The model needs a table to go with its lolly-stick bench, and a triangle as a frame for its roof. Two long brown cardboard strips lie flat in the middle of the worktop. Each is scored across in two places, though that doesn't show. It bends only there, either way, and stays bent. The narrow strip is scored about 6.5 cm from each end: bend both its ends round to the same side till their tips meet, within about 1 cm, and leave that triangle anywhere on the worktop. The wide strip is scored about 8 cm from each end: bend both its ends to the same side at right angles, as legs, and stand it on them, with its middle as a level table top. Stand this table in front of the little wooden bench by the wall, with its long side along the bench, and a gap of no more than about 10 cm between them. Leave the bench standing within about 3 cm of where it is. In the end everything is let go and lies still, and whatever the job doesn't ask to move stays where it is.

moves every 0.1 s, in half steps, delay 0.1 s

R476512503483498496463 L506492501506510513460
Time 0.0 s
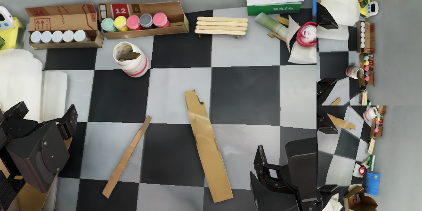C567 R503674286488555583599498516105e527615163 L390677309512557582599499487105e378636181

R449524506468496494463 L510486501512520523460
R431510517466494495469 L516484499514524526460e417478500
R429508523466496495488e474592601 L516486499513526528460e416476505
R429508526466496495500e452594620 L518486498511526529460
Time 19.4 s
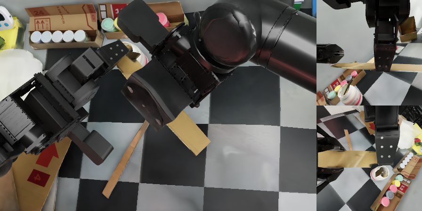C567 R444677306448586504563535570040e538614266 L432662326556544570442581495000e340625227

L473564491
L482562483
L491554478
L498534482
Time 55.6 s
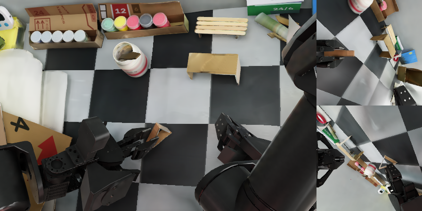C567 R473680294453546575435425505000e525594285 L433705294561565545559500420016e336619235

L499504498
L499504498
L499504498
L498504497
L499504498
L499504498
L499504498
L499502498500500500529
L498500497500500500529
L499498498500500500525
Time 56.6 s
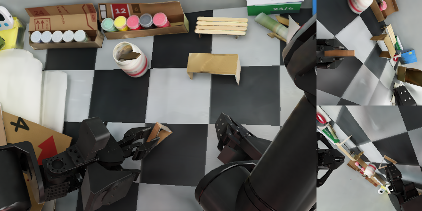C567 R473680294453546575435425505000e525594285 L433706293561565545559500420027e336619235

L499496503500500500509
L490482495
L479468485
L474460481
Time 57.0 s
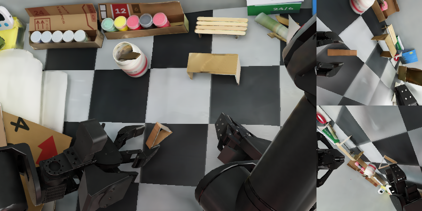C567 R473680294453546575435425505000e525594285 L430704292561566545559500420044e334618234

L476456480
L477448482
L480442484
L483434487
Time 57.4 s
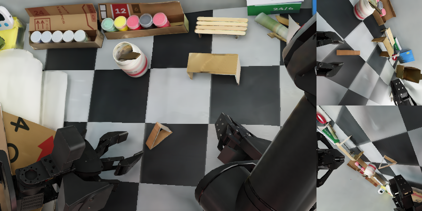C567 R473680294453546575435425505000e525594285 L425696287561566544559500420044e327610231

L484430489
L492454495
L501480502
L502494503
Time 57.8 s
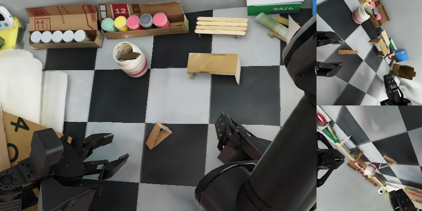C567 R473680294453546575435425505000e525594285 L422687285561566544559500419044e323603228

L500494504
L500494504
L500494504
L501496502
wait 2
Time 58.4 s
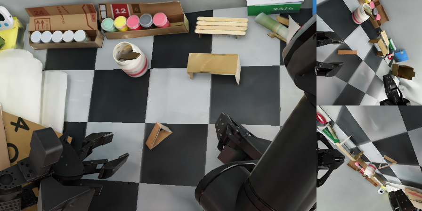C567 R473680294453546575435425505000e525594285 L422686285561565545559500420044e323602228

hold
hold
hold
hold
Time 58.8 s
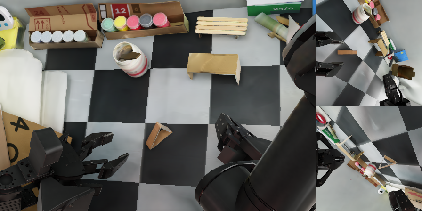C567 R473680294453546575435425505000e525594285 L422686285561565545559500420044e323602228

hold
hold
hold
hold
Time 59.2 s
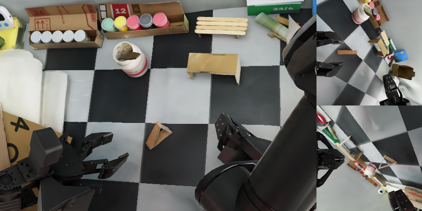C567 R473680294453546575435425505000e525594285 L422686285561565545559500420044e323602228

hold
hold
hold
hold
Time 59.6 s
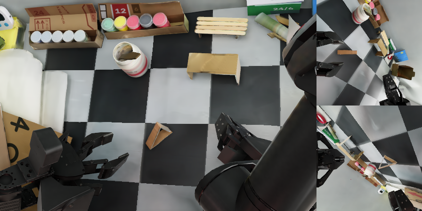C567 R473680294453546575435425505000e525594285 L422686285561565545559500420044e323602228

done
